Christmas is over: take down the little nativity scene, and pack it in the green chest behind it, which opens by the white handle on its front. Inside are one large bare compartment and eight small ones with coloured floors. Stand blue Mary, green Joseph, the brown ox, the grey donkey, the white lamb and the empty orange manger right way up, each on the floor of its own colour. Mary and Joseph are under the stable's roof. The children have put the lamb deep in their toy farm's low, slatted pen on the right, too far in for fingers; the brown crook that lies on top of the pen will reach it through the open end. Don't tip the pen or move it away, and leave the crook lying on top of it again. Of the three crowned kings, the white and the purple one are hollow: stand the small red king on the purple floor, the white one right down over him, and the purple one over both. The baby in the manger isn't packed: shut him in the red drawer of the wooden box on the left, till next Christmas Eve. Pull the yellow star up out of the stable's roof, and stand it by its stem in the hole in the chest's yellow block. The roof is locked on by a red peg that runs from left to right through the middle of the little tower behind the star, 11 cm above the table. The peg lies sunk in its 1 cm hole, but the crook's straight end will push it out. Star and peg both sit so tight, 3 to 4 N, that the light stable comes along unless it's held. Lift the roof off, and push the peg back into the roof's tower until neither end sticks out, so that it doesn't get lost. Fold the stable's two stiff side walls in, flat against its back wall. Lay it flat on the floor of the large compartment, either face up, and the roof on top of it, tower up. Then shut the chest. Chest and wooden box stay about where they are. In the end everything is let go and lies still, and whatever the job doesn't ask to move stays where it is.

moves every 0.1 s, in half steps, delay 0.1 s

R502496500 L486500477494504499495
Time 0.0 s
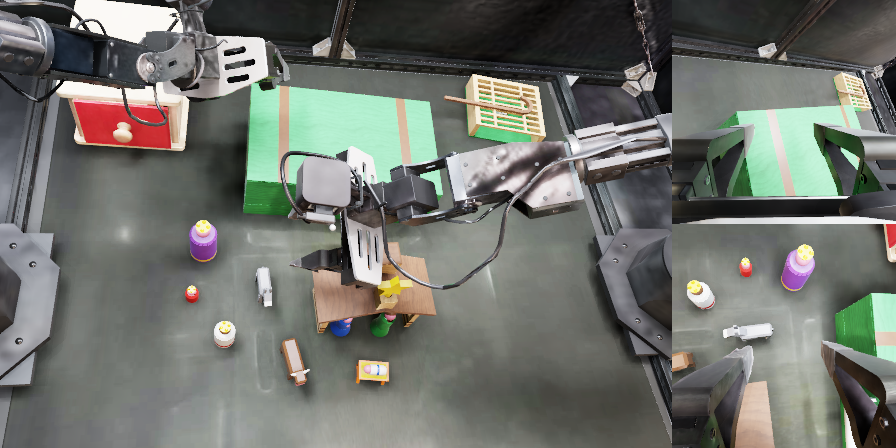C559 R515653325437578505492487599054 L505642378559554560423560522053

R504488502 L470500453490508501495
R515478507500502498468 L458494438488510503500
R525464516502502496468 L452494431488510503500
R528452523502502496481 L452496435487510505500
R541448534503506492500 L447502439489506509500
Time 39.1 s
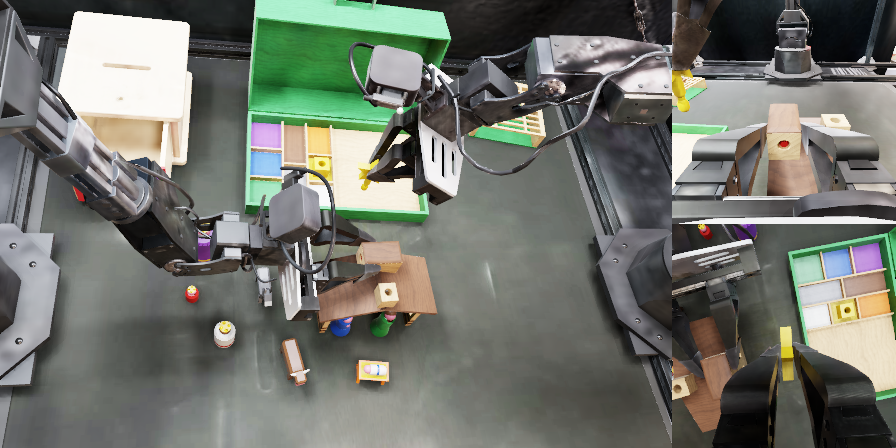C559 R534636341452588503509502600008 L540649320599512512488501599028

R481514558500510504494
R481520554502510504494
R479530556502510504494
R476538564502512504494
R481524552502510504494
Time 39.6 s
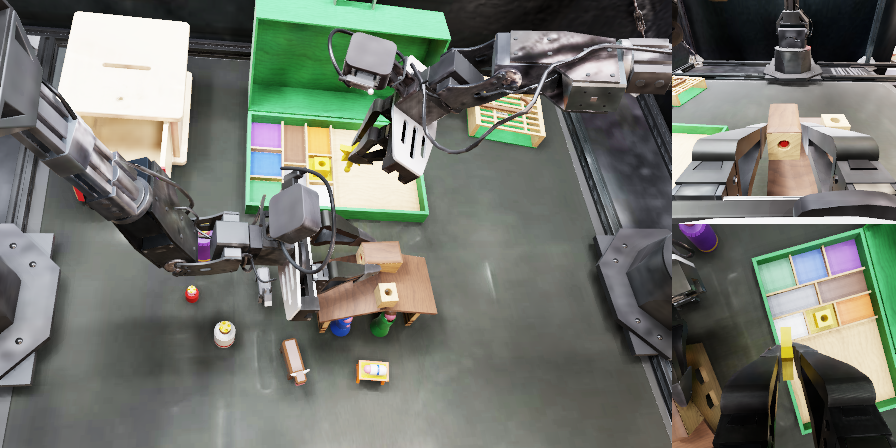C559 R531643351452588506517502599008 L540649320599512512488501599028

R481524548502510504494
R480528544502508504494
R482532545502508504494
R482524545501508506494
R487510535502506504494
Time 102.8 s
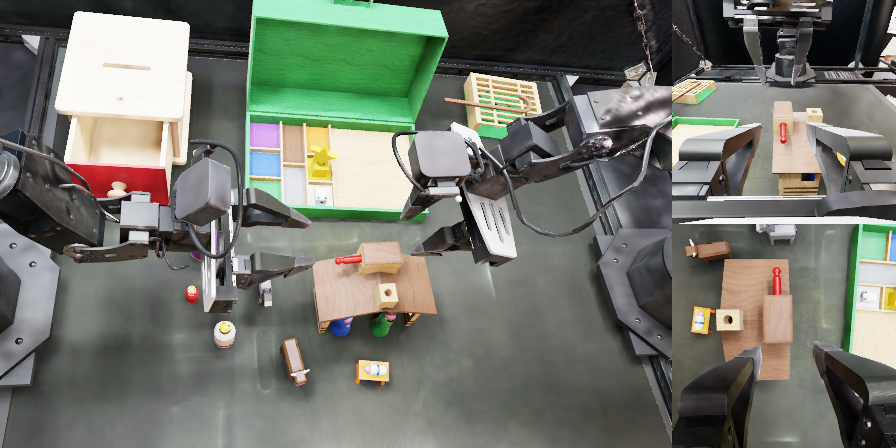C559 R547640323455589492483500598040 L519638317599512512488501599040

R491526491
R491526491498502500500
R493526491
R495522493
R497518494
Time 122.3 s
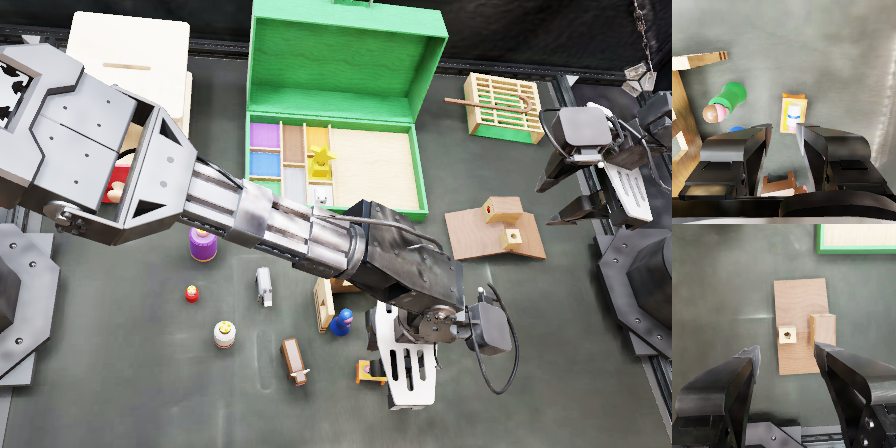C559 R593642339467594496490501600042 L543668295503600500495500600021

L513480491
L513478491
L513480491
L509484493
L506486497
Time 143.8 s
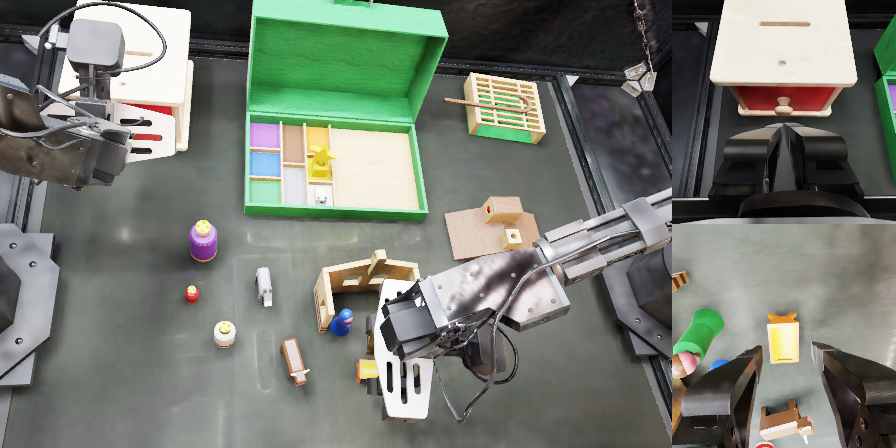C559 R544673293498600501498501400038 L462651357496571570400501493000

R504510500
R500506502
hold
hold
hold
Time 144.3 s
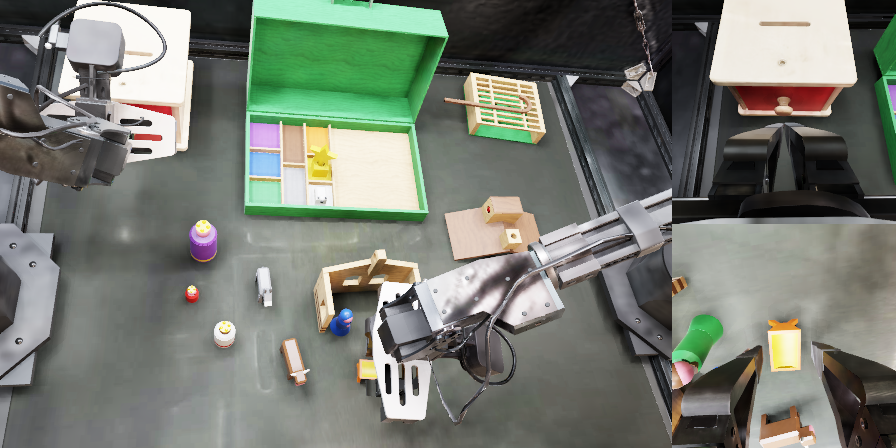C559 R544675293499600502498502400038 L462651357496571570400501493000

hold
R500498502500500500474 L502514478
R500500502502500500474 L504528458
R502470502502502500485 L500538482500504502500
R502442502500502500489 L490542521
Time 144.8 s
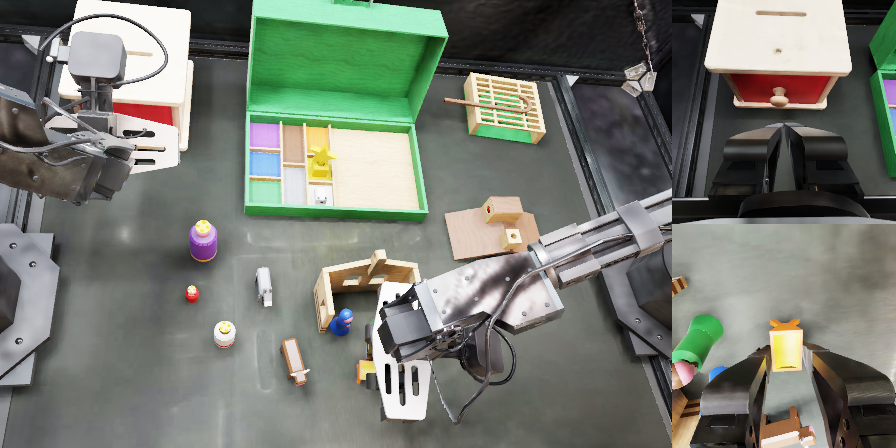C559 R544675293499600502498502400023 L463652354497571571400503493000

R507426507500506502489 L483530557
R509418513497508506489 L479522570
R514426521497512506490 L484514561
R523434528500514504490 L491506551
R525442536500518502490 L496502540
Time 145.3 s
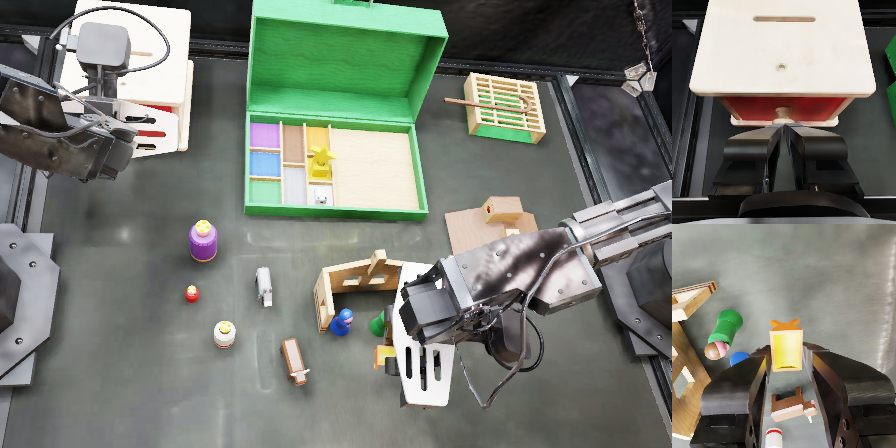C559 R548663295500600503495503400023 L461658364496571570400501494000

R522444540500518502490 L499500536
R518450546500522504490 L498500524
R513454551500526502490 L497500512
R508458565498530502490 L497500506
R507460573498534502490 L498498504
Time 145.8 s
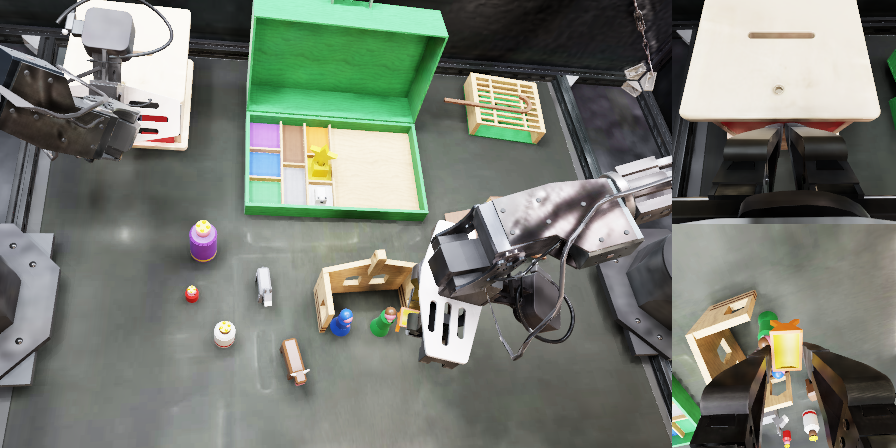C559 R552654304500600503480503402023 L461658369497571570400501495000

R503462573500536504490 L496498504
R504468569500534502490 L496498504
R500472568500534502490 L498484480
R499472574500536500490 L500470452
R494472582500540502490 L506462436
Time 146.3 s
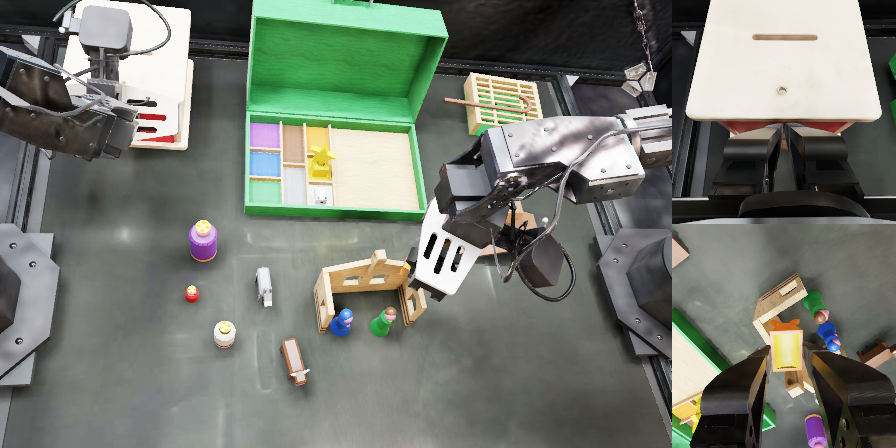C559 R553649320501600503457503410023 L461656368496571570400501493000

R486470583500540504490 L506466430
R486474565500532504490 L501478446
R484476565500532504490 L499490470
R481482571500536504490 L499498488
R482488561500530504490 L498502496
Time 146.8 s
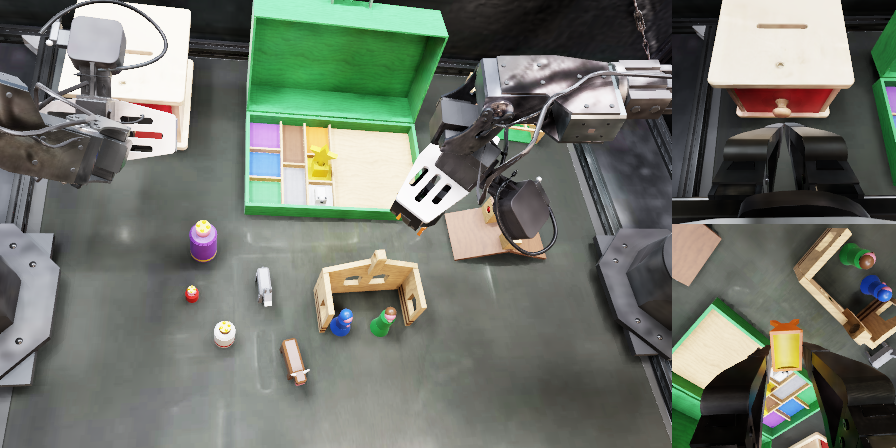C559 R552646335502600502435503424023 L462650358497571571400501494000

R480492566500532502490
R477494570500536502490
R480494560500530502490
R478498566500532502490
R471500570500536502490
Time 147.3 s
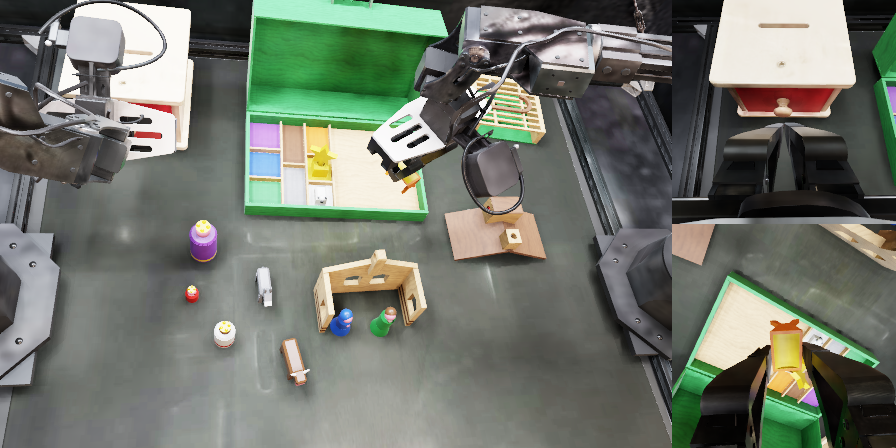C559 R548645349502600502419502441023 L462651358497571571400501494000

R474500560500530502490
R474502566500532502490
R467504569500534502490
R472504564500530502490
R468510563500532502490
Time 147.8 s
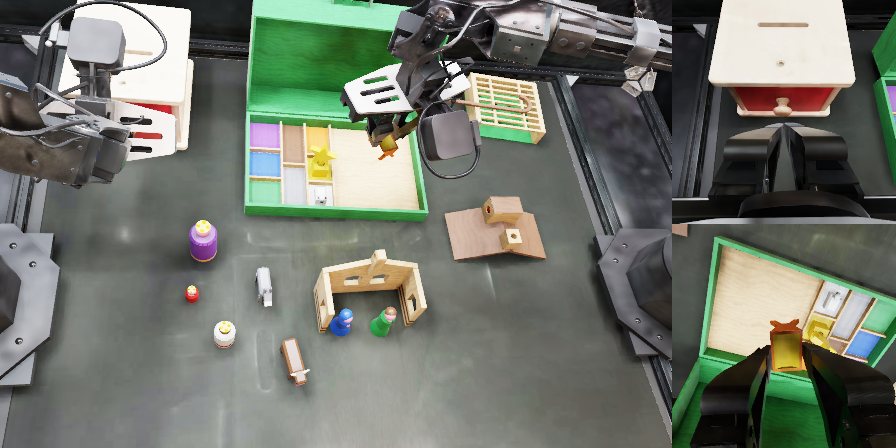C559 R544647361502600501409503460023 L462651358497571571400501494000

R460512565500534504490
R465512557500528502490
R468510543500522502490
R469514533500518504490
R467514527500514504490
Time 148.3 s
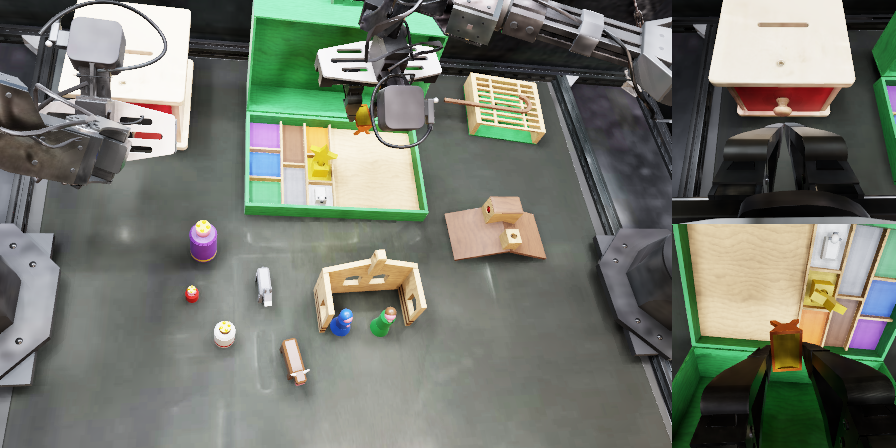C559 R537652374503600501402503480023 L462651358497571571400501494000

R468514523500512504490
R468514519500512504490
R470516519502512504490
R470514517502510504490
R472514518502510504490
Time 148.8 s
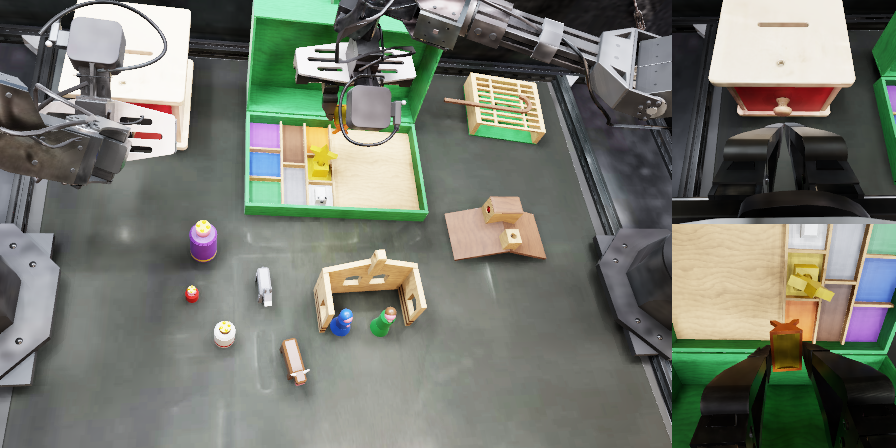C559 R531658378503600501401503487023 L462651358497571570400501494000

R481504514500508504490
R485504513500506504490
R485506511502506504490
R487506511502506504490
R489500507502506504490
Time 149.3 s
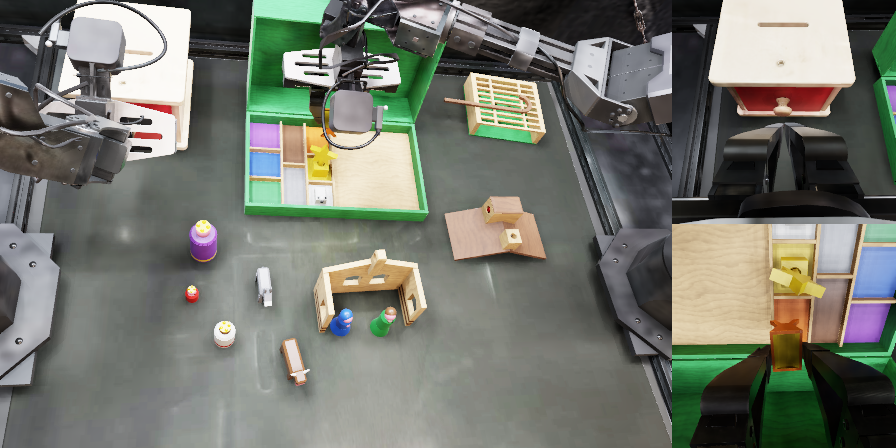C559 R528663380504600500401504491023 L462651358497571570400501494000

R491498505
R491500505
R491502505
R491504505
R493502505
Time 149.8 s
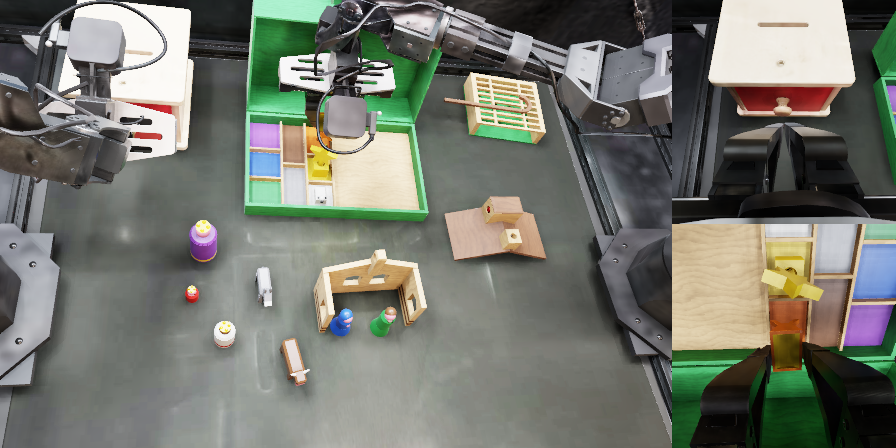C559 R528666380503600501400503492023 L462651358497571570400501494000

R496498504
R498494504
R500494504
R500494504
R500494504
R498494502
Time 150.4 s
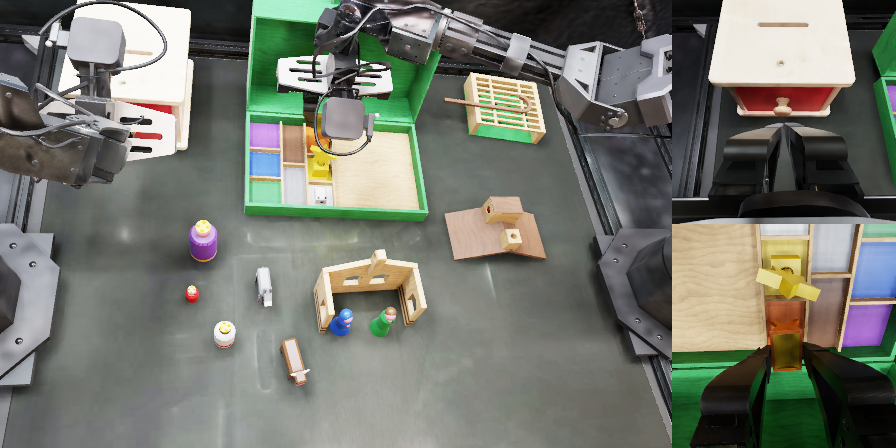C559 R527667381502600501400502492023 L462651358497571570400501494000

R498494502
R498494500
R498494500
R498494502
R498494500
R498494500
hold
R498494502
R498496502
R500510502
R500520504
R502522504
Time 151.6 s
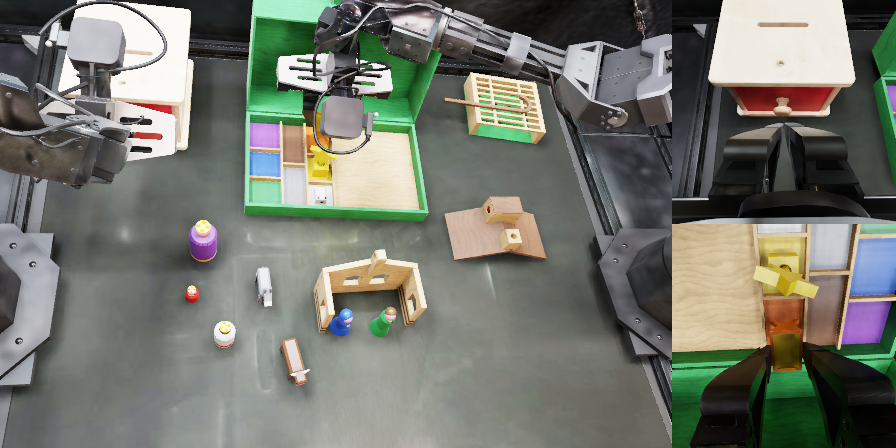C559 R526667381501600501400501493023 L462651358497571570400501494000

R504524502
R506528499
R504532496
R506534499
R506538497
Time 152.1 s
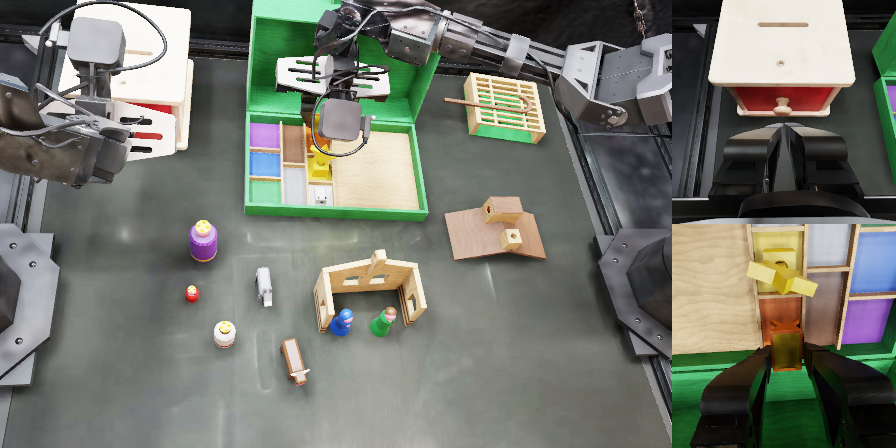C559 R526669382500600502400500494023 L462651358497571570400501494000

R508538497
R508530497
R508522497
R506522497
R508522497
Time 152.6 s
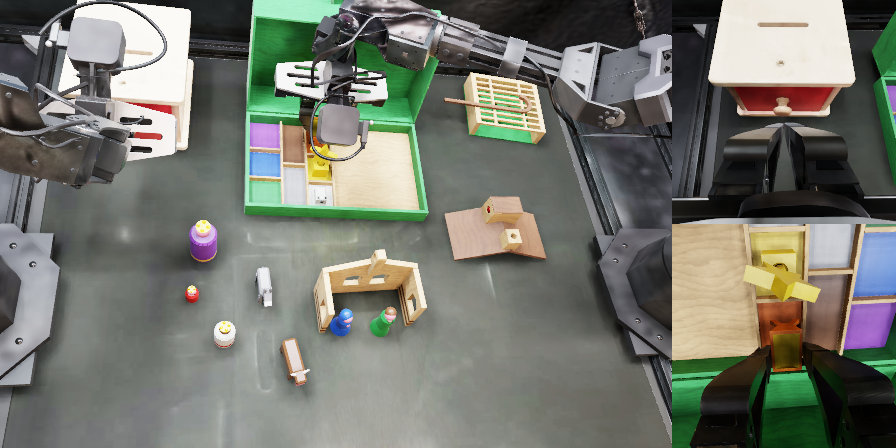C559 R526671382499600502400500494023 L462651358497571570400501494000

R507520495
R506514499
R504508500
R502506498
R500504498
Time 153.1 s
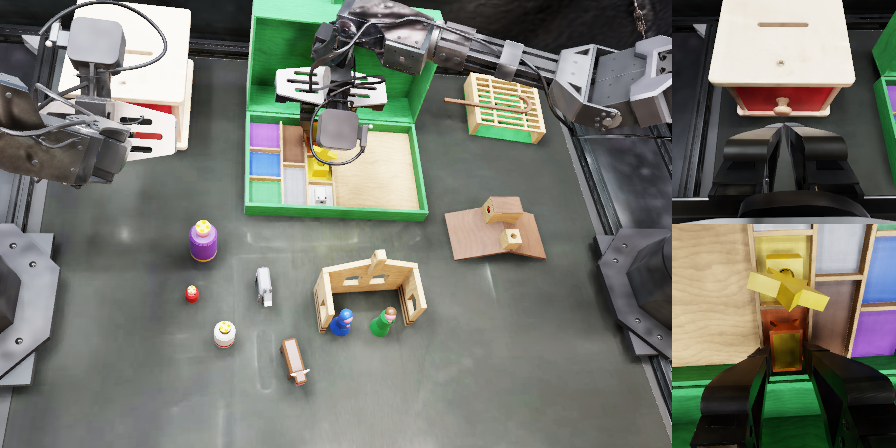C559 R527673381501600501400501493023 L462651358497571570400501494000

hold
hold
hold
R500500502500500500514 L509500491497508506540
R500498502500500500510 L516498481495516514540
R498486500500500502506 L527496470492524521530
